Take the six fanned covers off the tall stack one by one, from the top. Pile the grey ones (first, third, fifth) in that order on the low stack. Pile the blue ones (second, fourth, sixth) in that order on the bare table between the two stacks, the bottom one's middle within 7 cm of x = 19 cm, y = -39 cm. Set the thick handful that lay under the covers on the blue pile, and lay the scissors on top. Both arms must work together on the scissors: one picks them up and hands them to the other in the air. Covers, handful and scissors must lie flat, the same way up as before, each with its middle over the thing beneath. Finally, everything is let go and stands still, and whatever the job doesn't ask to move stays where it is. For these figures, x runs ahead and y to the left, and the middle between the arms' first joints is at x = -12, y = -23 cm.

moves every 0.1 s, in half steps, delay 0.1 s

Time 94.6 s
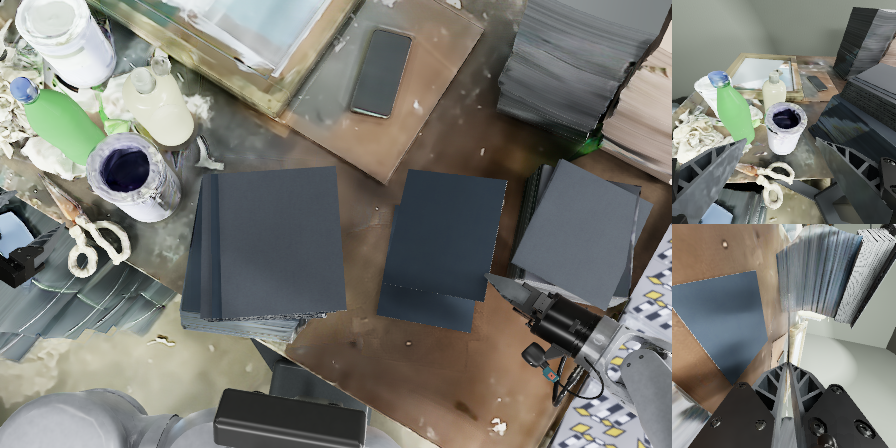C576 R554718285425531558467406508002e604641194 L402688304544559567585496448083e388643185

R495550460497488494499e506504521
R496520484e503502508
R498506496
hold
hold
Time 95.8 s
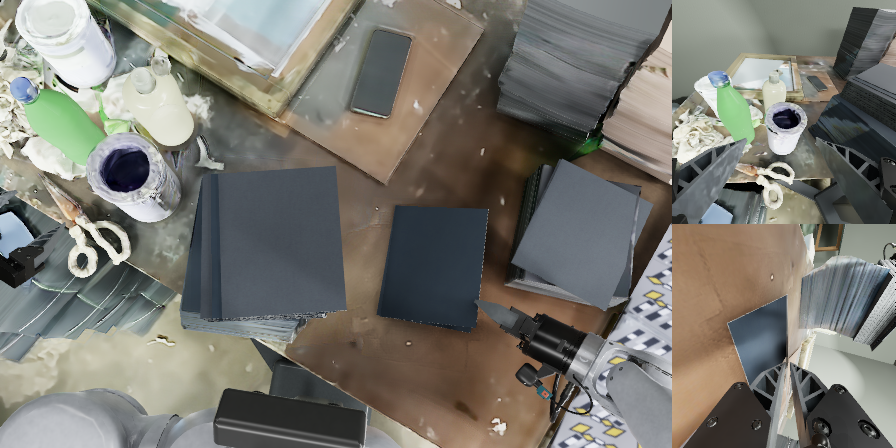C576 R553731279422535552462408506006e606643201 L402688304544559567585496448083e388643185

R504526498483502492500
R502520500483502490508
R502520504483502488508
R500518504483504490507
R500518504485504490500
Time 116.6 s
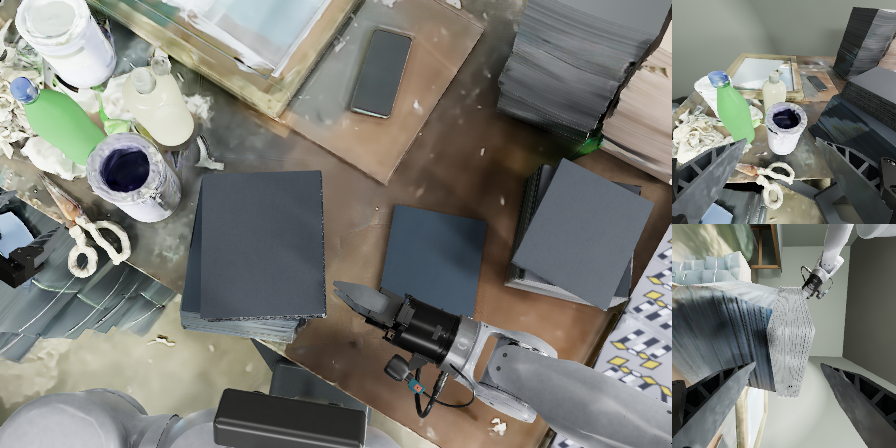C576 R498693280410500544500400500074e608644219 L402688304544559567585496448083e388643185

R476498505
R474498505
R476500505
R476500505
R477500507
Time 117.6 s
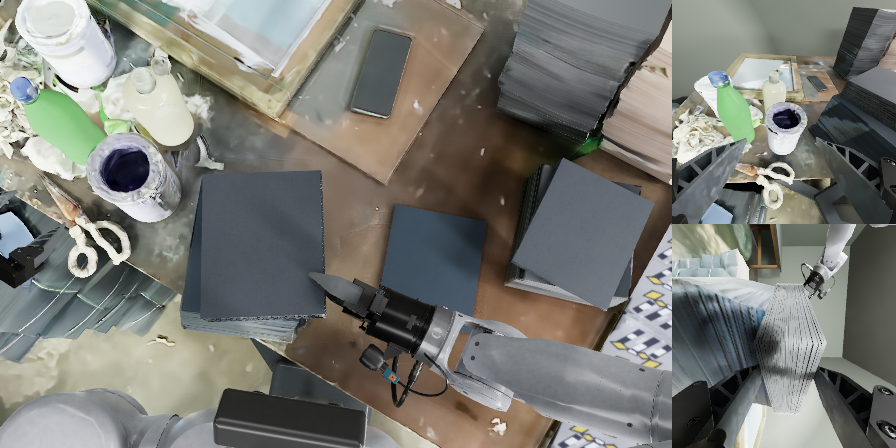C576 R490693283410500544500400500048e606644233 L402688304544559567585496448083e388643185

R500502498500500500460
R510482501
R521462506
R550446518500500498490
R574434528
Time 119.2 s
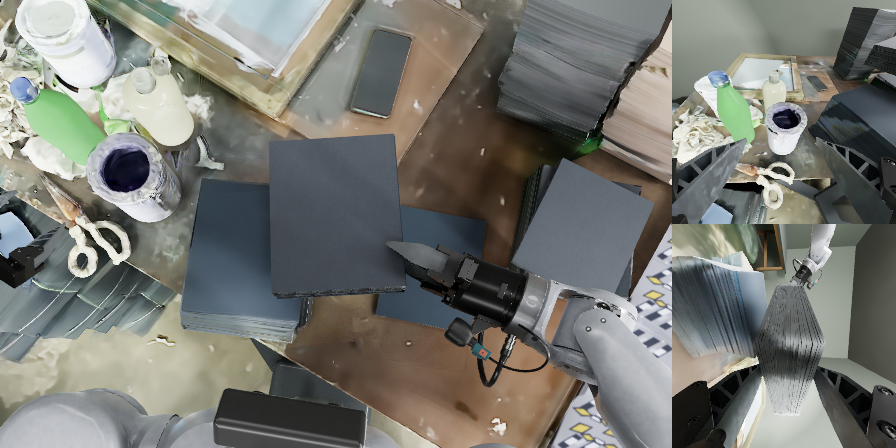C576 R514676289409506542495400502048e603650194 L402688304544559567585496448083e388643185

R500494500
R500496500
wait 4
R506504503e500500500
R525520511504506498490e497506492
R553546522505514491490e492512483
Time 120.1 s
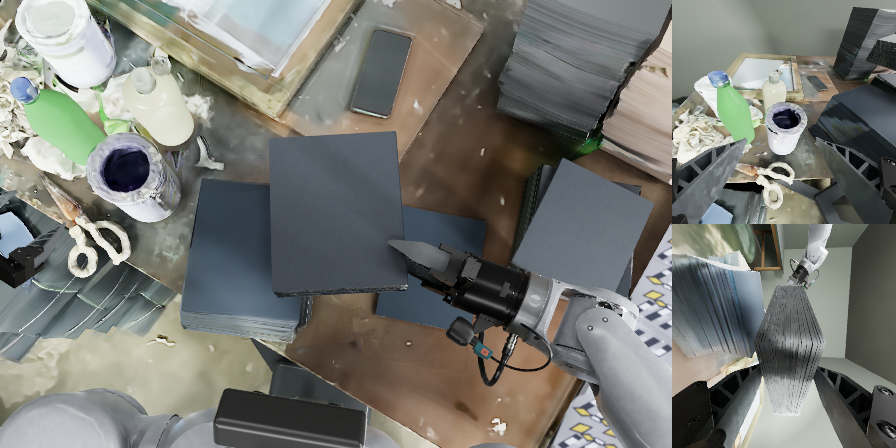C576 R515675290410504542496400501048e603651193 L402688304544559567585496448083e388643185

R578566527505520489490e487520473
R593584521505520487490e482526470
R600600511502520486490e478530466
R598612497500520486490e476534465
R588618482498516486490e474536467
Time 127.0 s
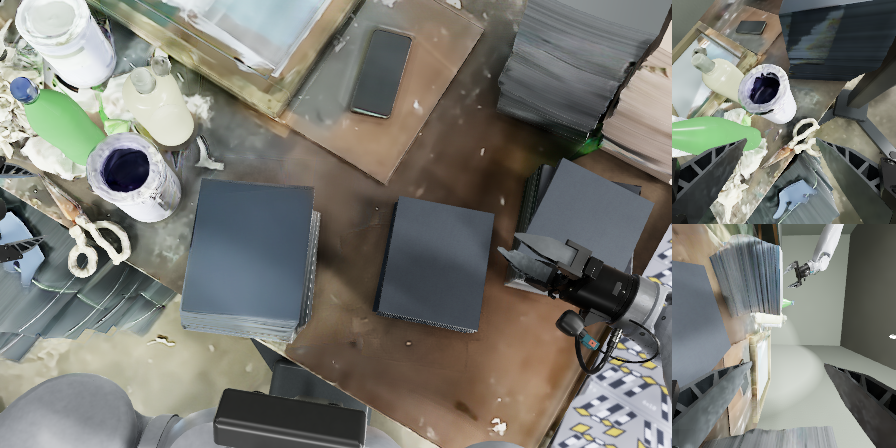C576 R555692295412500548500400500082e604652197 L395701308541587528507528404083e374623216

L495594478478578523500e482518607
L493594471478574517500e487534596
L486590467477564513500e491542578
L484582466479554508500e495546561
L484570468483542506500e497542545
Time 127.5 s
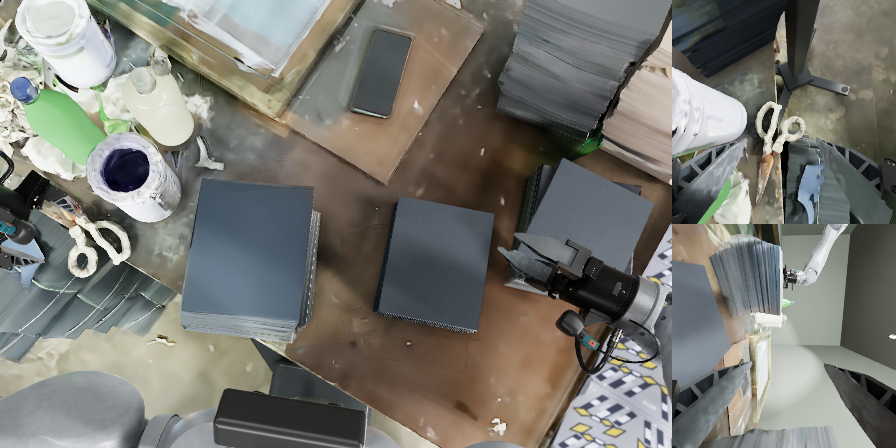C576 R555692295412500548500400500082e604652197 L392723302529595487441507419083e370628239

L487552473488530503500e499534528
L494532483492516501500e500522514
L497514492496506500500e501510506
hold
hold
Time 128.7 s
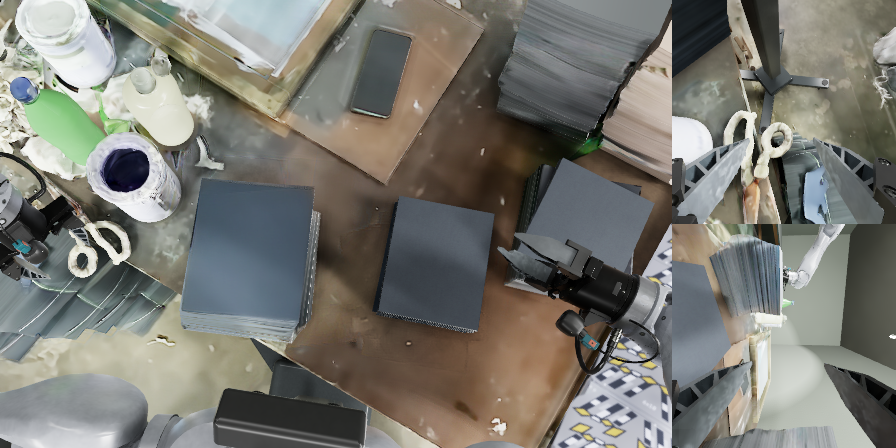C576 R555692295412500548500400500082e604652197 L392735296524594476427501432075e370634245

L514514484498498500494
L515516486500498500493
L514516484500500500495
L511518487
L509520489
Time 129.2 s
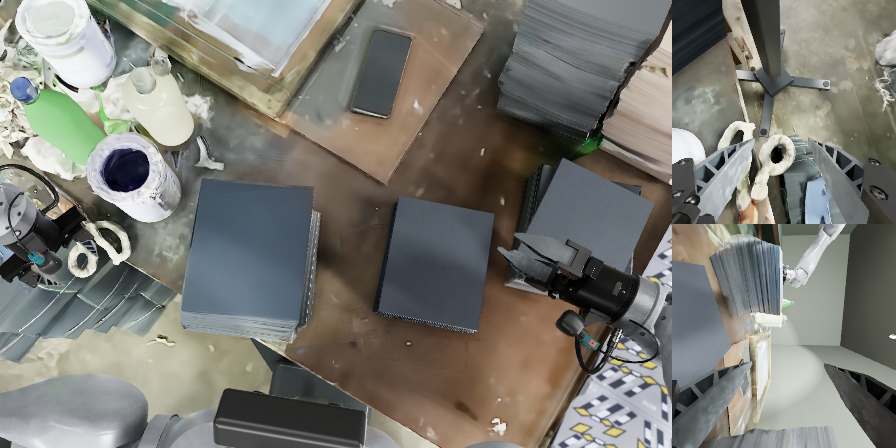C576 R555692295412500548500400500082e604652197 L395739293524594476427500431064e370634245

L509522491
L509522491
L509522491
L509524491
L502514504
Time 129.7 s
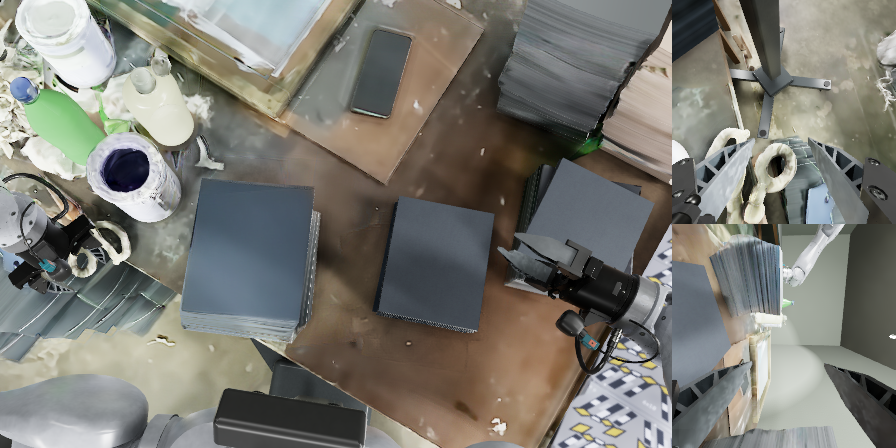C576 R555692295412500548500400500082e604652197 L397744291523594476427500431064e370636245

L496506519
L489500527
L487498528
L485498526
L483500524
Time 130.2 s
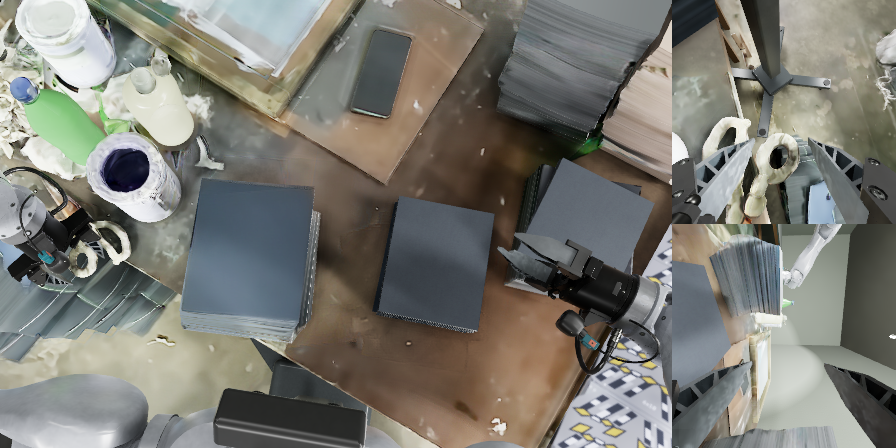C576 R555692295412500548500400500082e604652197 L394745295523594475427500431064e370640247

L492500517502500500460
L499498508500500500460
L500498502500500500460
L502498504500498500460
L502498502502500500460
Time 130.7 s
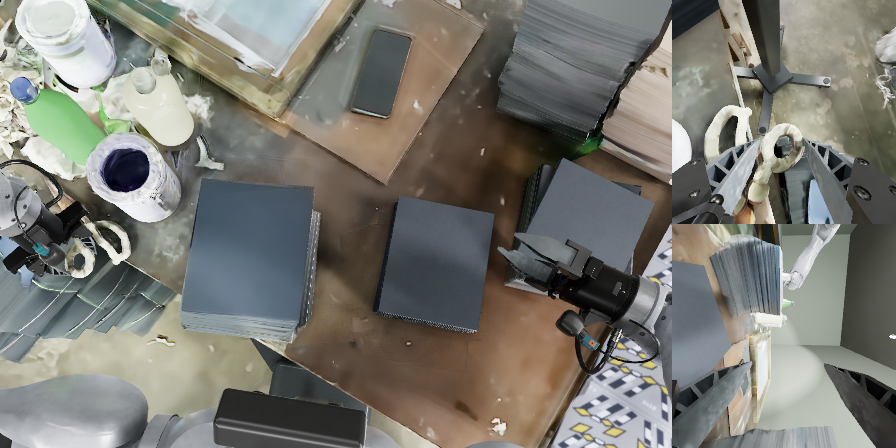C576 R555692295412500548500400500082e604652197 L393745297523594475427499431051e370642248

L500474502502500498490
L500450500
L499416506507500491490
L501394508512500484490
L493382507515500486490
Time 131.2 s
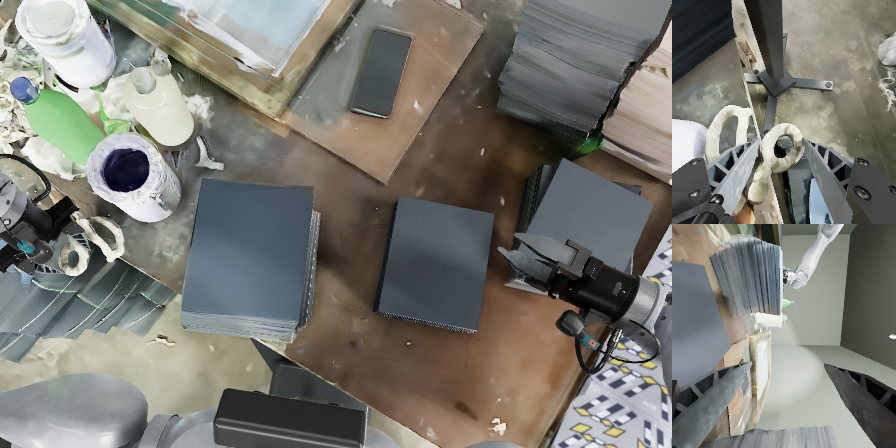C576 R555692295412500548500400500082e604652197 L394734297529593477427505431051e370634244

L494380505515500488490
L507380505517498490490
L519382504517498490490
L546396501513500492490
L566408500508500497490
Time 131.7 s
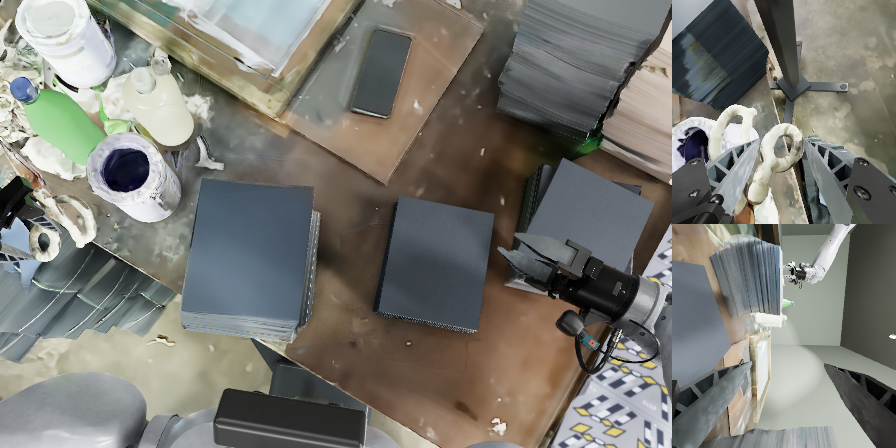C576 R555692295412500548500400500082e604652197 L397705297540591488430522432051e374615233

L588422498e511478473
L594430495e508486483
L602432496
L598432497
L584446496
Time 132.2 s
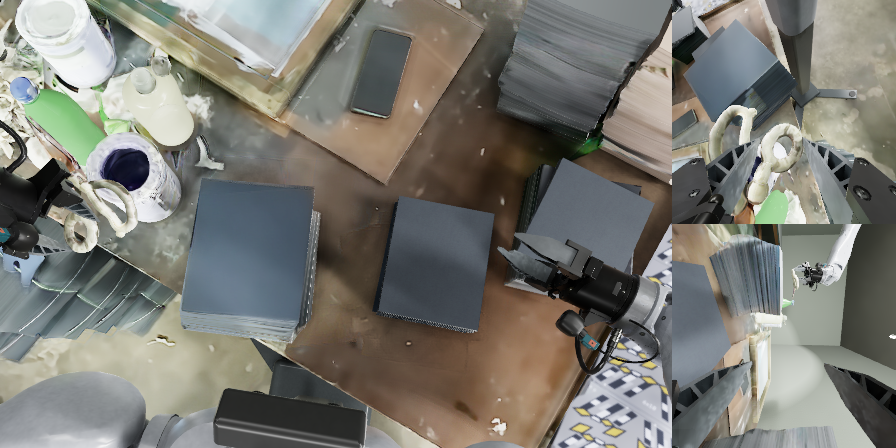C576 R555692295412500548500400500082e604652197 L419685296541591491431524432051e377608229

L570456496e521462510
L538476498e519468506
L510494499
hold
hold
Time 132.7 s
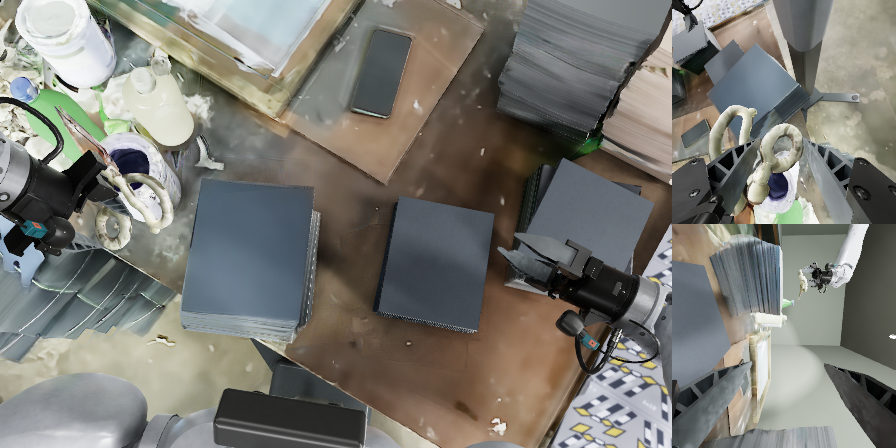C576 R555692295412500548500400500082e604652197 L431678296540591490430524433051e380603230

hold
L504494504502498500490e504494500
L514480515504492500490e514480498
L530460531506484499490e528460501
L548442547510478499490e545442505
L567432559514476498490e562428511
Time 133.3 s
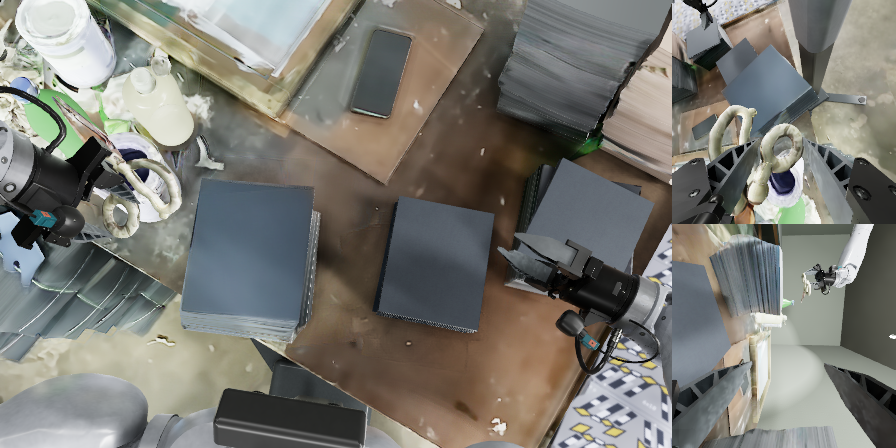C576 R555692295412500548500400500082e604652197 L436673300542591497436527428051e385598231

L590430566514478498490e579420521
L617438569514480500490e597418535
L644454564512482501490e612424545
L670480547508488501490e625434556
L690510526504494504490e634448565
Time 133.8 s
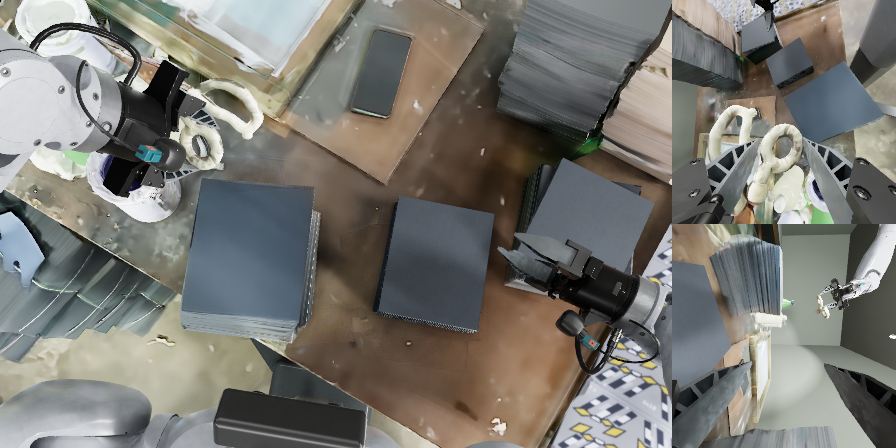C576 R555692295412500548500400500082e604652197 L466657316545588516453538421051e407580238

L701542499498498504490e639466569
L700570467494502503490e637484569
L684592439488504503490e630500564
L661602415484504504490e619514557
L634598404484504504490e604522548
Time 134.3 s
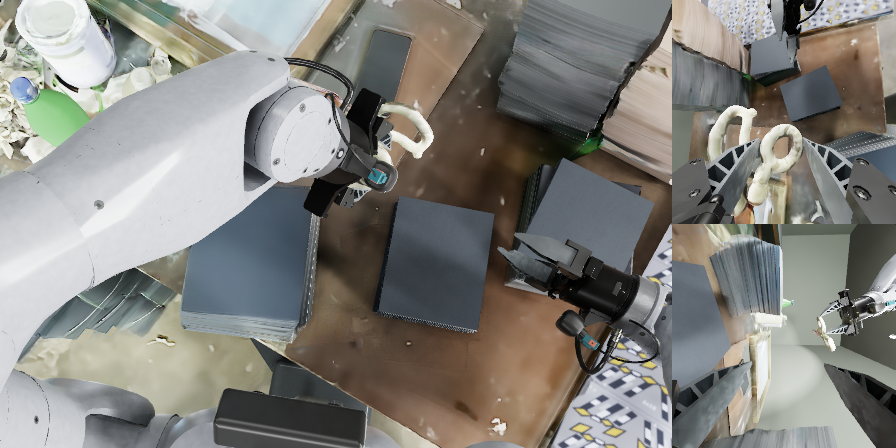C576 R555692295412500548500400500082e604652197 L515671311544589514456534417051e439573253

L602586406485504506490e585524537
L569566422487504506490e563522527
L541538451492504503490e536514516
L516514482e513506507
L506500501
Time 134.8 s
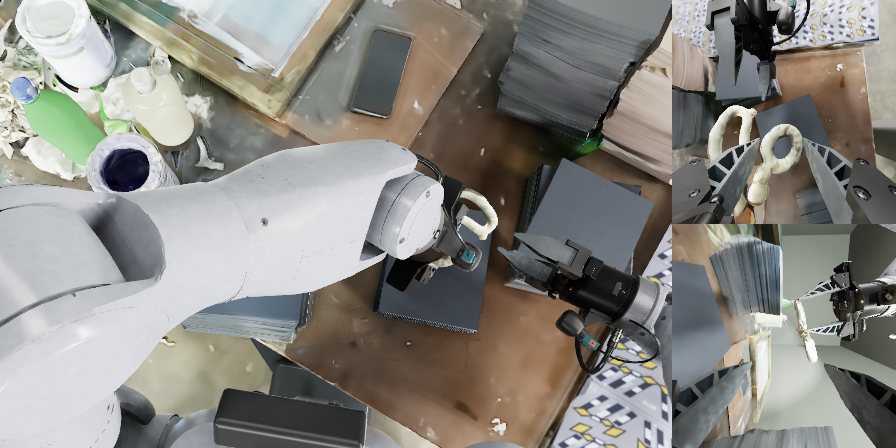C576 R555692295412500548500400500082e604652197 L534688292540592503452523415051e456578261

L503496506
L503496506
L502498504
L502498504
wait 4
L500496500492500501490
L500492498484500504490
L500488502479500508490
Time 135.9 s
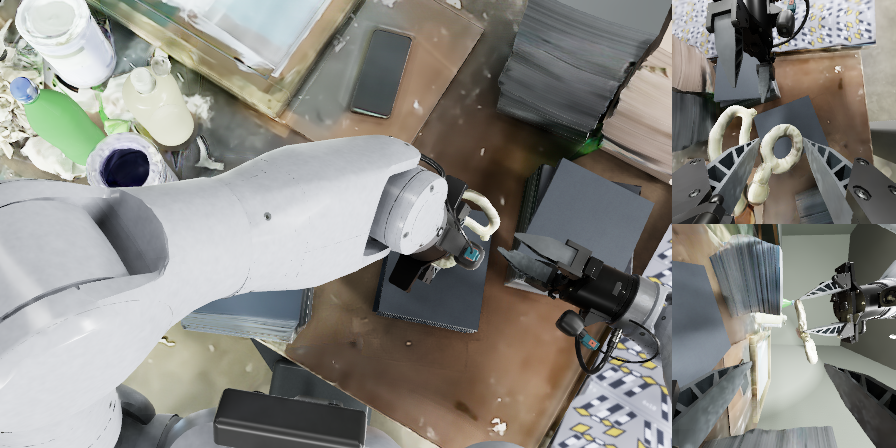C576 R555692295412500548500400500082e604652197 L534687292539592499452520415051e457579262

L500486502477500511490
L502488504481498512490
L502490502485500514490
L502496500491500507490
hold
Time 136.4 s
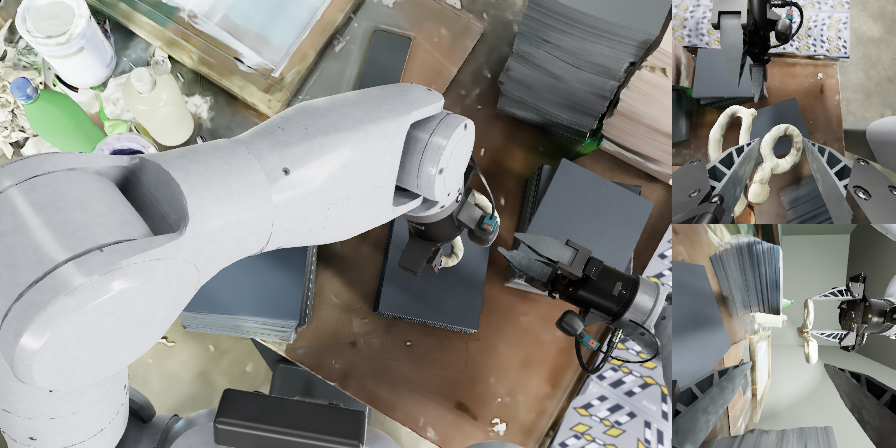C576 R555692295412500548500400500082e604652197 L534684292530594484451501413051e460582267

hold
hold
hold
R487488506500502500500
R471478513500504500500
R461468515502504500492
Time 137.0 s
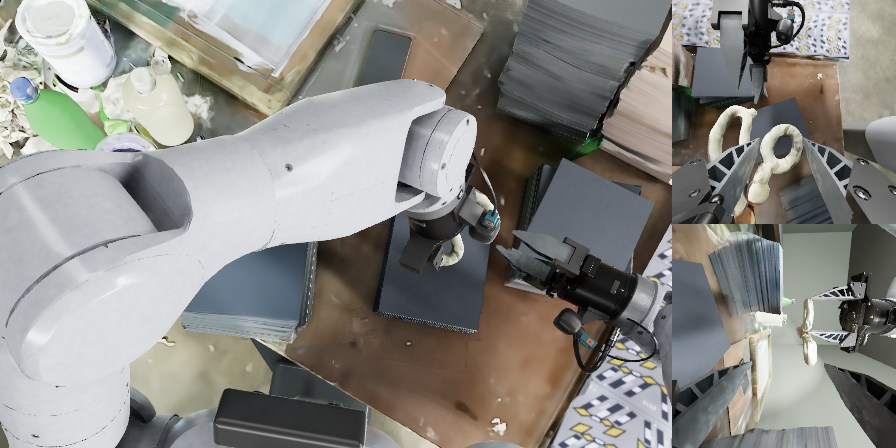C576 R554691296413501550500400501082e604652197 L534684292530594483451500413051e460582268

R461468515502504500492
R463468514502504502491e502486500
R463470514500504502495e504484504
R474488505498500500460
R488496497500498500460
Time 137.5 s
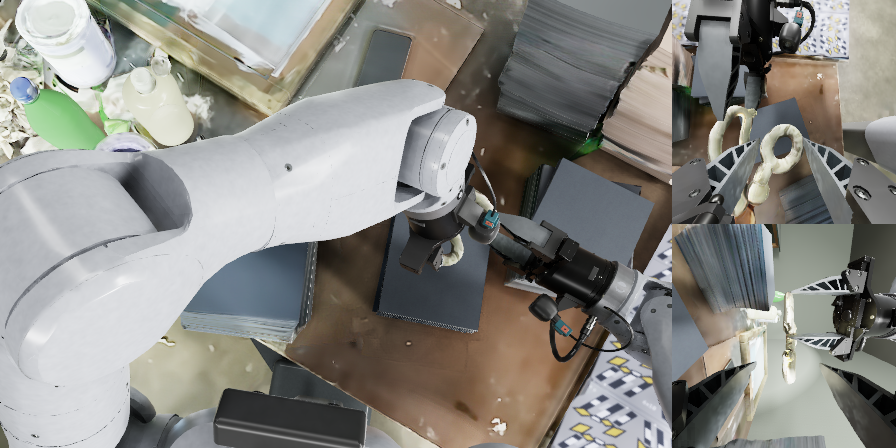C576 R546684300415500553500400500064e604650195 L534684292530594483451500413051e460582268

R498500498500500500460
R498498500500500500462
R500500500500500500474
R500498500500500500486
R500498500500500500486
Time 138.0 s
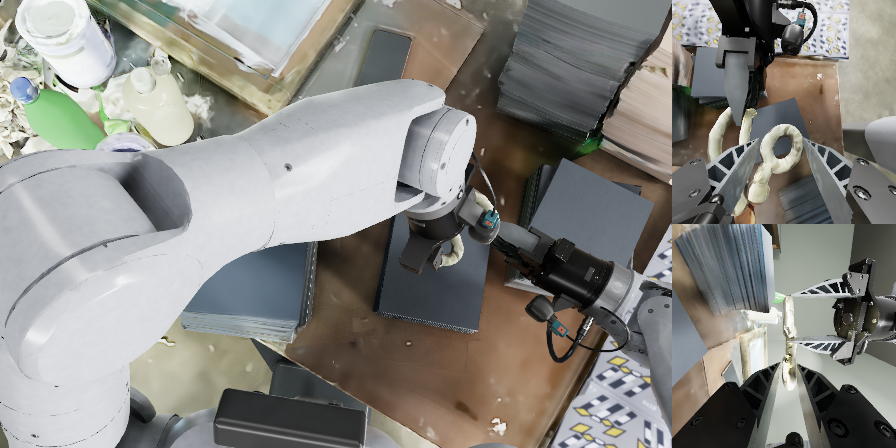C576 R545684300415501553500400501015e604650195 L534684292530594483451500413051e460582268

R500498502500500500486
R500498502
R500498500
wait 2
L500500500500500500514
L500500500500500500508
L500500500500500500506
hold
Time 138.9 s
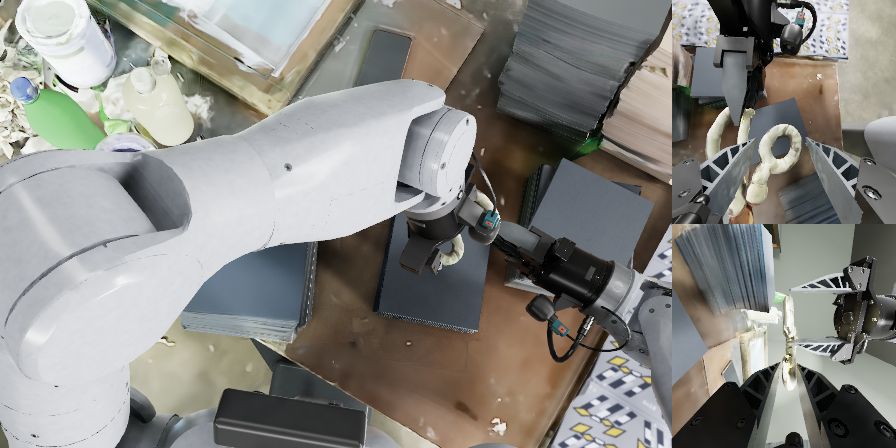C576 R545684300415501553499400501015e604650195 L534684292530594483451500413059e459582267

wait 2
L493474505
L483448510
L457424515502496500500
L435418512502490500500
L414422506502484500500
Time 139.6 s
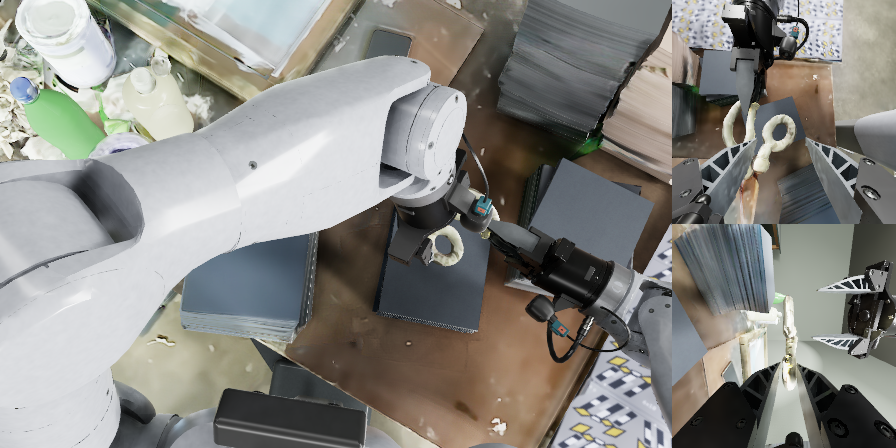C576 R545684300415501553500400501015e604650195 L528674293530594483453499412058e453579263

L406432503502482500500
L401434501502482500500
L403434499500482500500
L417444499500486498500
L432454500502488498500
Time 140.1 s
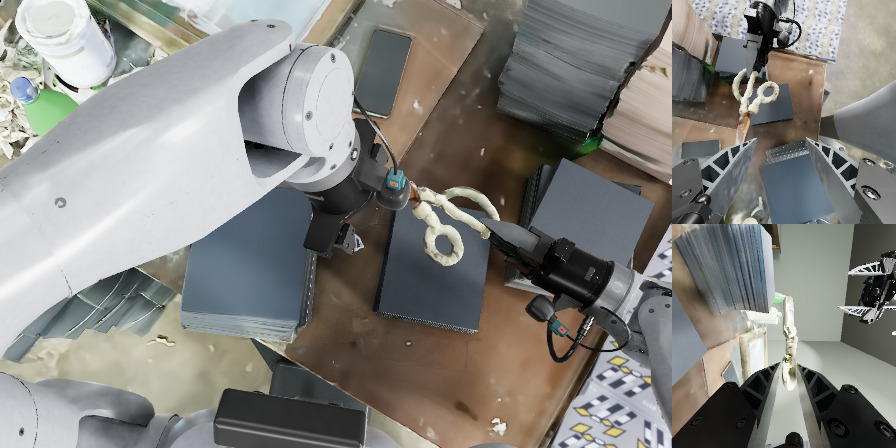C576 R545684300415501553500400501015e604650195 L505657293532594488466500406058e433573250

L462476498500492500500
L488490499
hold
hold
hold
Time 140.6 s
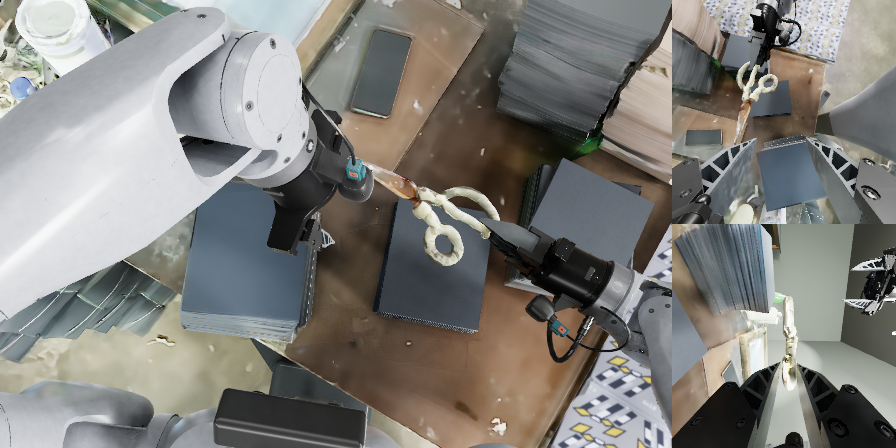C576 R545684300415501553500400501015e603651194 L499653293533594490470500404058e427572245

R514516496498502500490e497506494
R548558482494510499490e487522477
R578608463486516500490e475546455
R580644440476520503490e462566446
R553650432475518509490e454576451
R519632433478512515490e456572465
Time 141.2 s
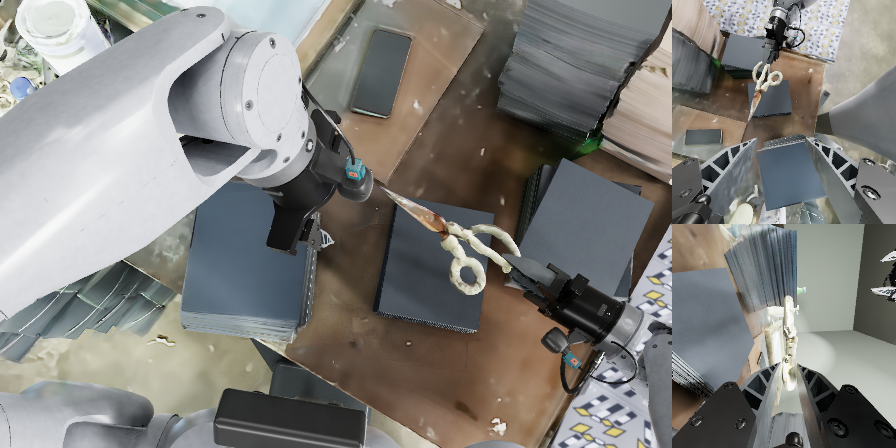C576 R558708290420508560500401513015e599659187 L499653293533594490471500404058e427572245

R499586458485506512490e470552481
R498532486495502507490e485524494
hold
hold
hold
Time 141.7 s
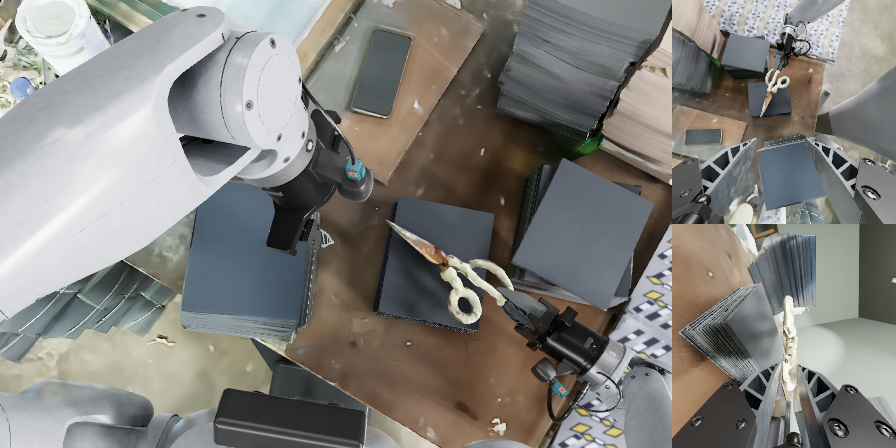C576 R559722282422509562506403521015e593668183 L499653293533594490471500404058e427572245

hold
R498506500506500495490
R498514500511500491490
R500516500515502488490e514488515
R502514502515502488490e520480520
R498520496513496486490
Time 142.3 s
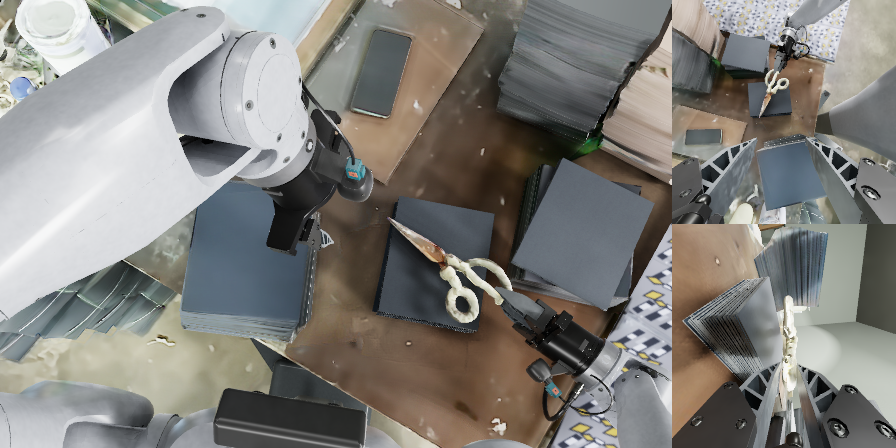C576 R559724283423508564500401512015e593669184 L499653293533594490471500404058e427572245

R500520498513498486490
R502508502507500493514
R502502502502500500511e507494507
R500502500500500500508e507492507
hold
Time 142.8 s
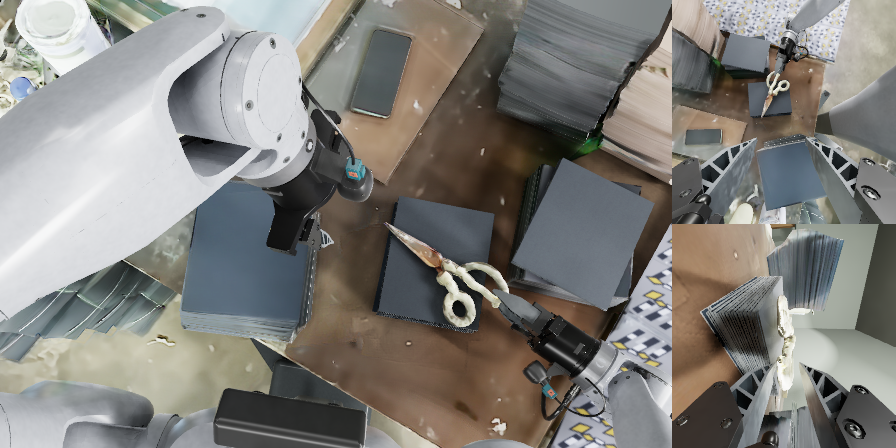C576 R559727282423508563494400506025e595668186 L499653293533594490471500404058e427572245

hold
hold
R500500500500500500510
R500500500500500500510
R500500500500500500505
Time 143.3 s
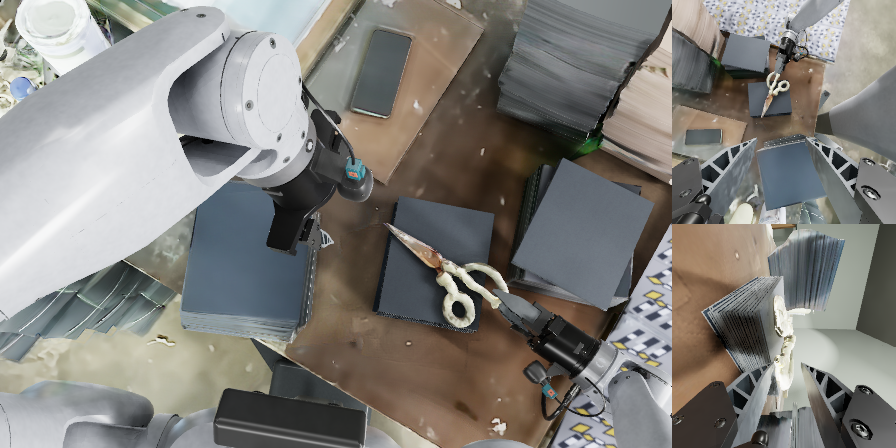C576 R559727282423509563493400506032e595668186 L499653293533594490471500404058e427572245

hold
hold
hold
R500500500500500500512
R500500500500500500512
R500500500500500500507
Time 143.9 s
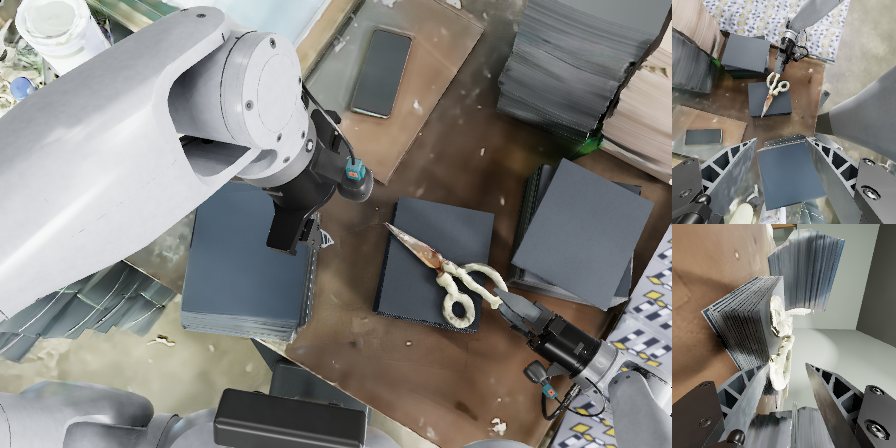C576 R559727282423509563493400506043e595667186 L499653293533594490471500404058e427572245

hold
hold
hold
R507500493500500500508
R515500488500500500508
R520504486
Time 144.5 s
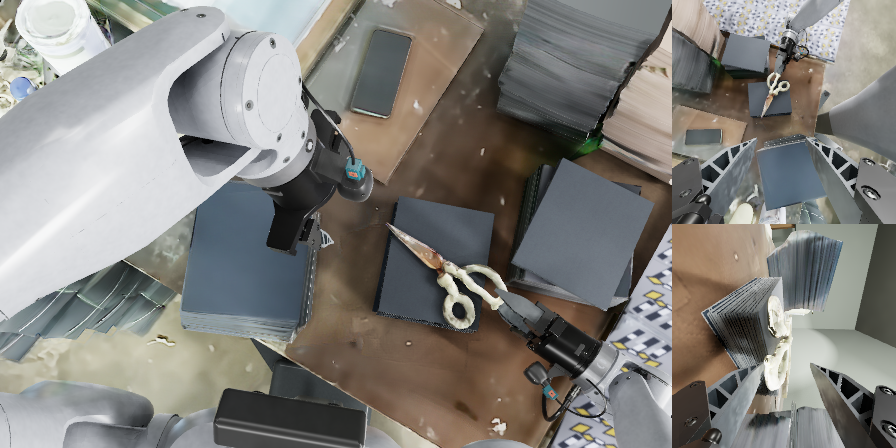C576 R559727282423508563494400505052e596667186 L499653293533594490471500404058e427572245

R522506483
R520506484e513478507
R520506484e513476509
R520498480496500496500
R524488479495500494500
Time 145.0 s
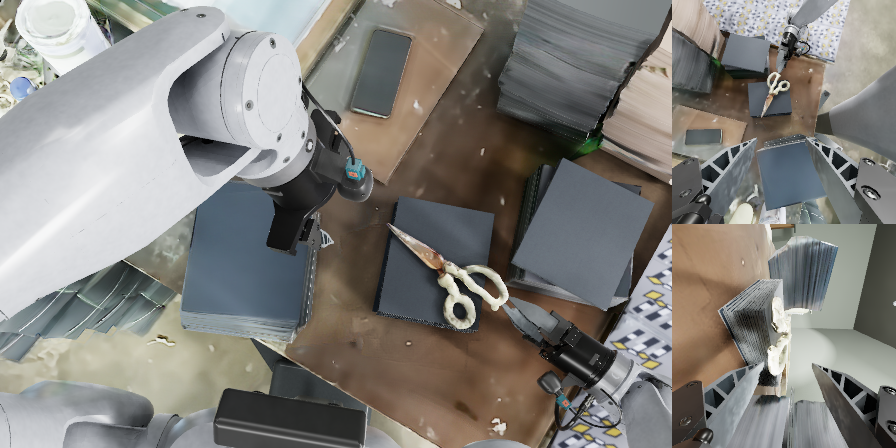C576 R564726278423508564494400505054e597663186 L499653293533594490471500404058e427572245

R525454475491498489500
R527430473486498485500
R523432471488500485500
R523444471489502489500e479444456
R514468482493502495500e492460481
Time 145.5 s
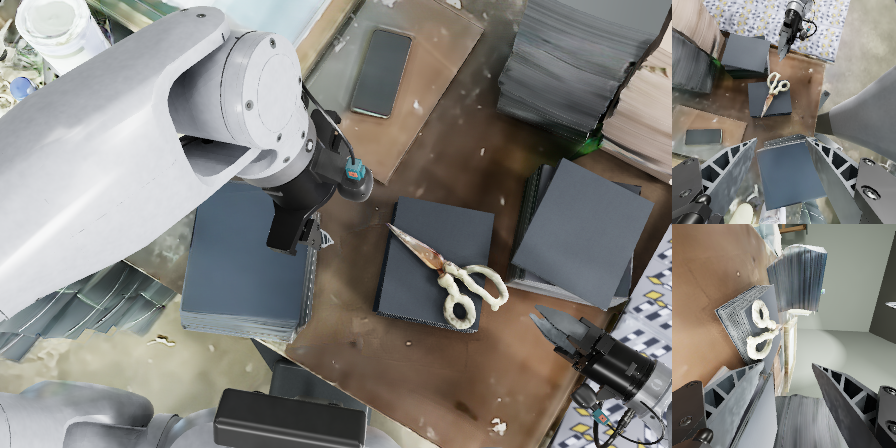C576 R570712274424520562484402512054e595651179 L499653293533594490471500404058e427572245

R503496490
R501506494
R502504498
R502504498
R502504498
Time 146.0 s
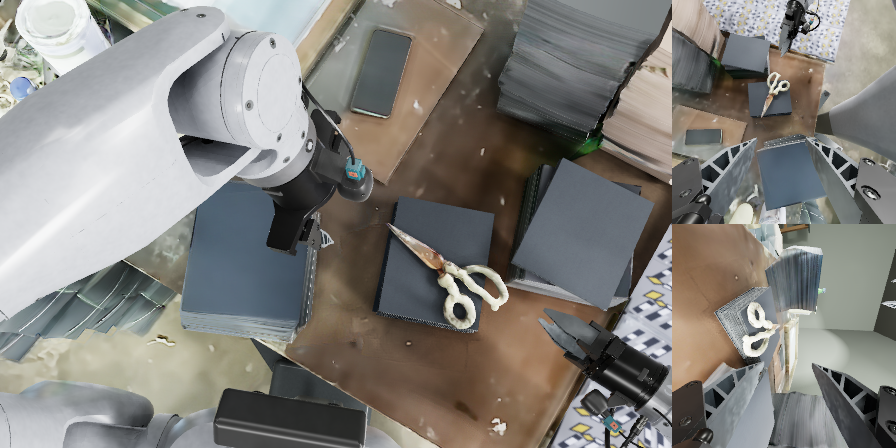C576 R571710272425522562483402514054e594647177 L499653293533594490471500404058e427572245

hold
hold
hold
hold
hold
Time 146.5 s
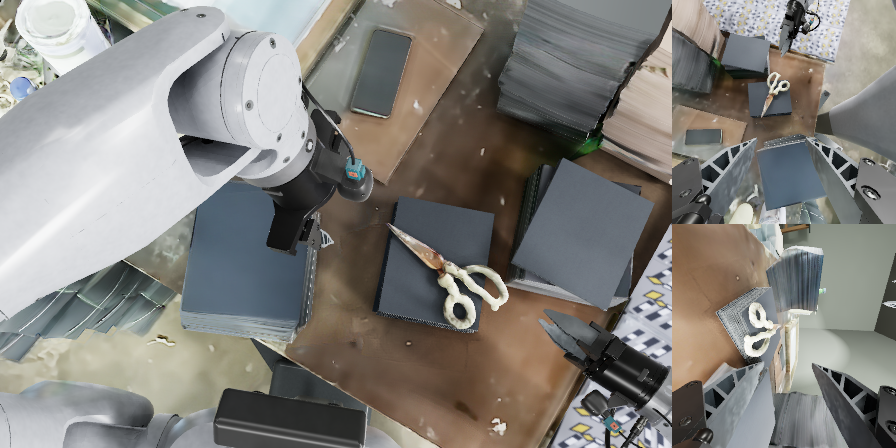C576 R571710272425522562483403514054e594647176 L499653293533594490471500404058e427572245

hold
hold
hold
hold
hold
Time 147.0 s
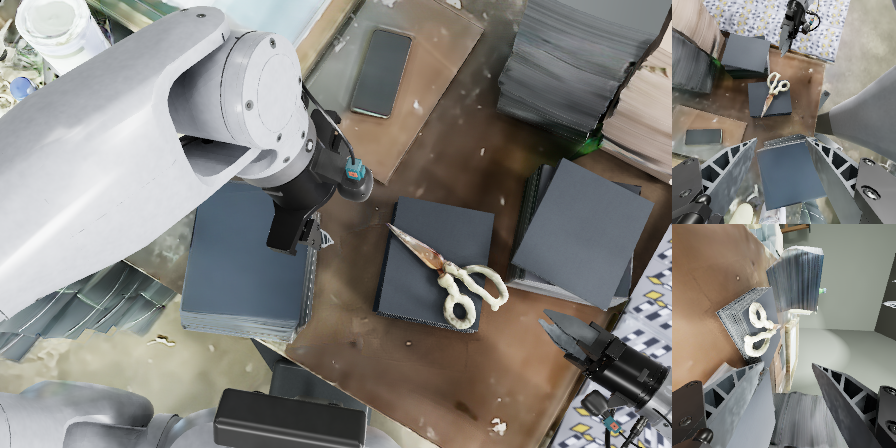C576 R571710272425522562483403514054e594647176 L499653293533594490471500404058e427572245

done
